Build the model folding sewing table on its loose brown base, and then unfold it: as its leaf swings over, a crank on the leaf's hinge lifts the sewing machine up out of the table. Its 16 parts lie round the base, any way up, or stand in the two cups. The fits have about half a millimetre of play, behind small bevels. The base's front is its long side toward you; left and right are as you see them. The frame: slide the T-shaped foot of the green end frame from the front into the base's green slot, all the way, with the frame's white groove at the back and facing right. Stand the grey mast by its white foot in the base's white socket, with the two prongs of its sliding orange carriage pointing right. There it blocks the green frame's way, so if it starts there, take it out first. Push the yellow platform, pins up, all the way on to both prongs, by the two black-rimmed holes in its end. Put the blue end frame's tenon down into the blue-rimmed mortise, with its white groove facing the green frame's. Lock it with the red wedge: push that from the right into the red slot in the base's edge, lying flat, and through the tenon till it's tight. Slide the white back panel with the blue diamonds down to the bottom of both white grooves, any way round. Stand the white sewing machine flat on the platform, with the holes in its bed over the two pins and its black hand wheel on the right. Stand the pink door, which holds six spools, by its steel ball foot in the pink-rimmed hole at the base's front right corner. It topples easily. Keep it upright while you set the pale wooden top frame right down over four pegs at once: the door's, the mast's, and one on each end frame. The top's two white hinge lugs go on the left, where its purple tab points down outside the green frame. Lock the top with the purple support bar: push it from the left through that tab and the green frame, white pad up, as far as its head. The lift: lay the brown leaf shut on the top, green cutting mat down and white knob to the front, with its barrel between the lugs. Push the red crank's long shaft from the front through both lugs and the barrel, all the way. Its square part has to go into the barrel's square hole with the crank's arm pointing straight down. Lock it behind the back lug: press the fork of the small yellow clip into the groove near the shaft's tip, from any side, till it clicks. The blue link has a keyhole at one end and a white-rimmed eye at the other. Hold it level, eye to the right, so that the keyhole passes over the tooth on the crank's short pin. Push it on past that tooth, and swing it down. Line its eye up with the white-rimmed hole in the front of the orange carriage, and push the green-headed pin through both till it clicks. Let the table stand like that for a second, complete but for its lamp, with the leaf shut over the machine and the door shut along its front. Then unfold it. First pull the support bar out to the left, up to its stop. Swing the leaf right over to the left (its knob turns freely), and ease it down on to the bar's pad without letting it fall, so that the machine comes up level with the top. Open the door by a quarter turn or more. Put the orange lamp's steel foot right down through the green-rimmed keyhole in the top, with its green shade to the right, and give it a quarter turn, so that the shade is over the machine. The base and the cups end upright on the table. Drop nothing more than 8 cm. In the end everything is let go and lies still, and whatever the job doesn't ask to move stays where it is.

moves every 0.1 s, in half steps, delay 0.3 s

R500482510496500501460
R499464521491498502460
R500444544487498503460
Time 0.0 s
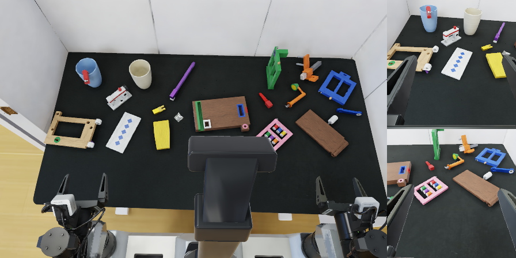C567 R593683293501516599600505498095 L427680294498513599600495503095

R499436560483498501467
R496438588478498502480
R494442610476498502493
R494464626474500500500
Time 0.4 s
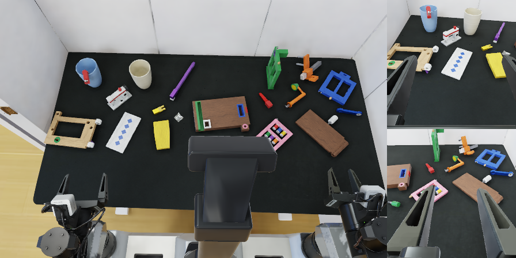C567 R593674300501523597600505498036 L427680294498513599600495503095

R473480632477490503500
R480506634476496502500
R480520634477498500500
R475538628479498499500
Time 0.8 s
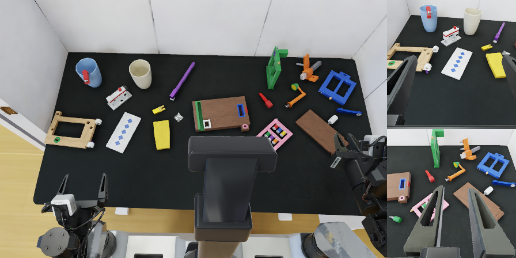C567 R592665327500539592600505498029 L427680294498513599600495503095

R470548625479498499500
R466564617479498499500
R465574613482498499500
R463588604482496499500
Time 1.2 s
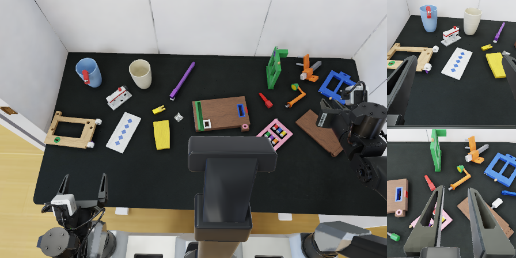C567 R588670349500550587600504498029 L427680294498513599600495503095

R461594598482496499500
R461602588483498498500
R461606583485498497500
R464606570485498497500
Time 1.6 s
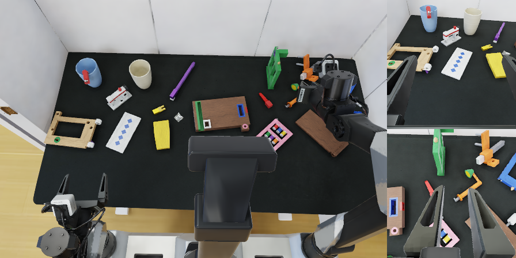C567 R582685370500560580600502499029 L427680294498513599600495503095

R466602563486498499500
R471586549490498500500
R477576539493498501500
R487554531
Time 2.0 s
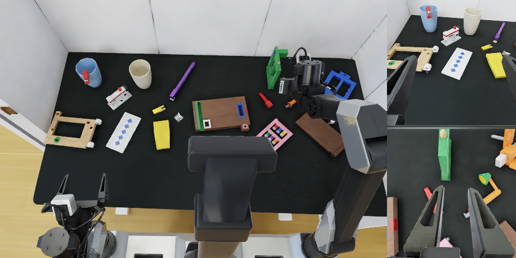C567 R576707386501568573600499500029 L427680294498513599600495503095

R493536526
R496516514
R497506505
R496500501
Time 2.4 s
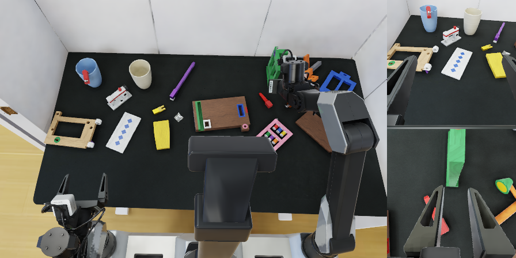C567 R574717392501570571600499500029 L427680294498513599600495503095

R496498501
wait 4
R499512511497500500500
R499522518
R500526516
R499524511
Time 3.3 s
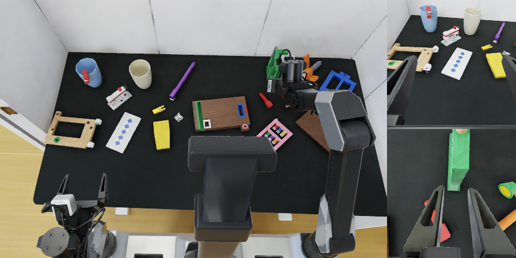C567 R573717393500570572600499500029 L427680294498513599600495503095

R502518512
R502514512
R503516510
R503512507
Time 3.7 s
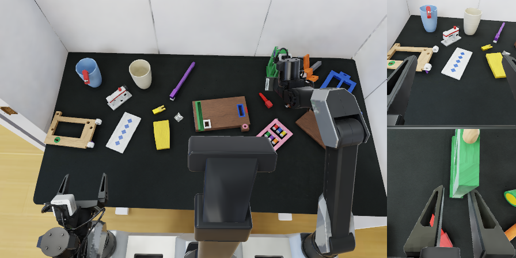C567 R572721396500570571600500501029 L427680294498513599600495503095

R502512506
R503512507
R502514506
R504510502
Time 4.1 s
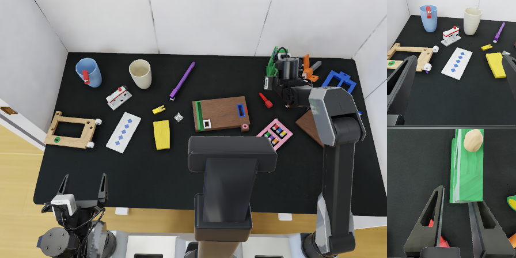C567 R572723398500570571600500500029 L427680294498513599600495503095

R502506499
hold
hold
hold
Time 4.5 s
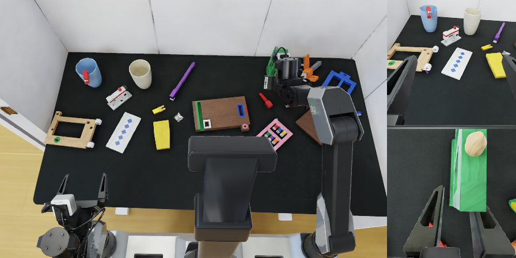C567 R572724399500570571600500500029 L427680294498513599600495503095

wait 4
R502502499500500500471
R500502500500500500471
R501498502500500500486
R500500500500500500489
R500502500500500500489
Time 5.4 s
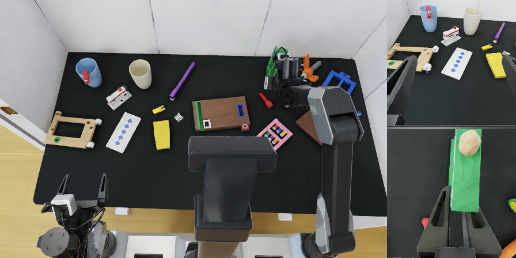C567 R573724399500570571600500500012 L427680294498513599600495503095

R500500500500500500489
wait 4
R498480501 L505478509498504501460
R496460501 L508456517495508504460
R489434496502498499490 L518432535491514505460
